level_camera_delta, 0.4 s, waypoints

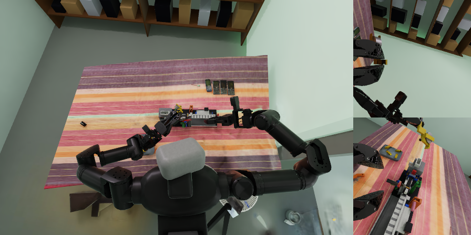R 178 1030 301, -72 67 19, 68 60 42, 48. L 1 939 322, 72 -19 67, 62 -26 -74, 11. Camera 1286, -1 96 30, 100 2 0

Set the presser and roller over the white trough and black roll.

R501501498500500500501 L506502521486495493489
